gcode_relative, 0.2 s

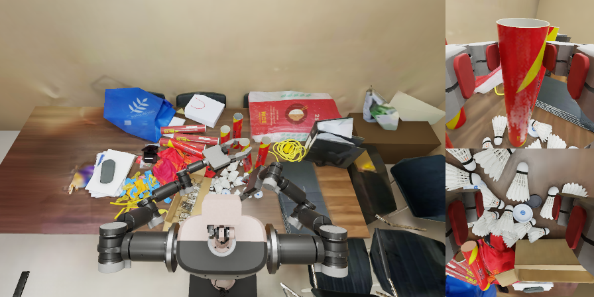R 412 -108 113, 12 33 -94, -94 35 1, 106. L 621 -130 295, 52 -85 -12, -84 -53 11, 58. Camera -163 -5 1462, 55 1 -84, 2 -100 0

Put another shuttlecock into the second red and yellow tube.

T1 G91 G1 X-1.4 Y-0.2 Z-2.4 A-0.1 B0.2 C0.0 S106.0
T2 G91 G1 X0.0 Y0.0 Z0.0 A0.0 B0.0 C0.0 S57.2
